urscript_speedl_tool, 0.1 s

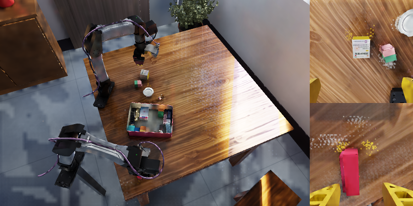R -67 1023 276, 9 99 13, 98 -7 -18, 44. L -74 911 908, 9 100 -2, -24 0 -97, 93. Camera 1084, -1 84 54, 100 1 0

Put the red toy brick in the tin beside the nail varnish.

speedl(in_tool([0.001, -0.008, 0.019, 0.03, -0.01, 0.00]), a=5) # right
rq_move(135) # right
speedl(in_tool([0.000, 0.000, 0.000, 0.01, 0.02, 0.00]), a=5) # left
rq_move(1) # left
